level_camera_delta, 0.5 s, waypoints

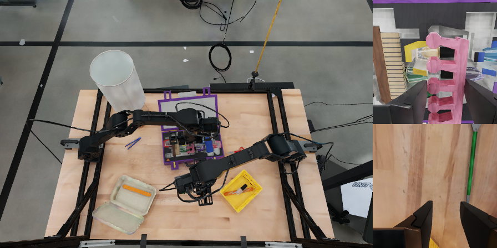R 57 964 157, 0 100 0, -11 0 99, 24. L 7 979 347, -1 100 -1, 99 1 10, 34. Camera 1055, -1 91 41, 100 1 0

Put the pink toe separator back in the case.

R500500500500500500501 L509508502501500499466
